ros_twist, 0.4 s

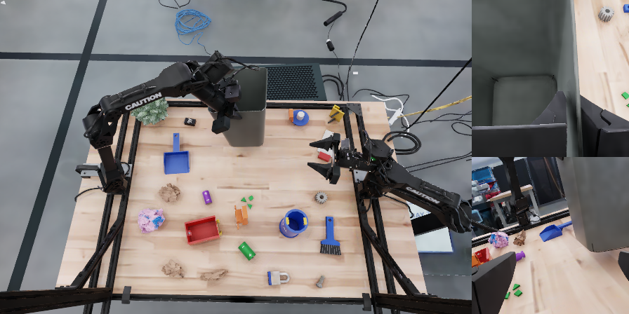R 73 -226 173, 19 98 -9, 94 -21 -25, 80. L 160 19 262, -7 -65 -76, -100 6 4, 3. Camera -312 22 1031, 40 0 -92, 2 -100 0

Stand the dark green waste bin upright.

right_twist: {linear: {x: 0.000, y: 0.000, z: 0.000}, angular: {x: 0.00, y: 0.00, z: 0.00}}
right_gripper: {position: 0.080}
left_twist: {linear: {x: -0.017, y: 0.018, z: -0.048}, angular: {x: 0.29, y: -0.31, z: -0.53}}
left_gripper: {position: 0.000}
